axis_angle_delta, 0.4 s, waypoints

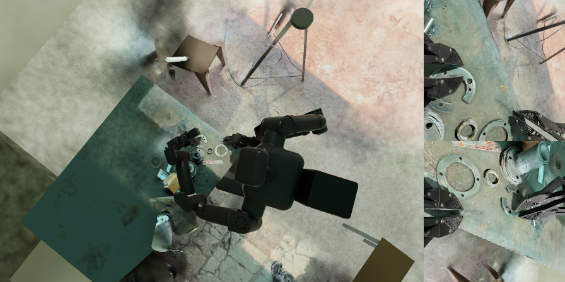R 192 -133 19, 65 11 -75, 15 -99 -1, 9. L 377 -100 19, -35 -35 -87, -72 70 1, 18. Camera 247 9 1443, 2 -8 -100, -95 -31 0

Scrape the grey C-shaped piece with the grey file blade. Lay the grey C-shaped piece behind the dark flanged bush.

right position: -0.2 -0.2 -0.3; rotation: -0.77 0.57 -0.30 0.9; gripper: 0.0
left position: 0.0 0.0 0.0; rotation: -0.16 -0.52 -0.84 0.2; gripper: 0.0
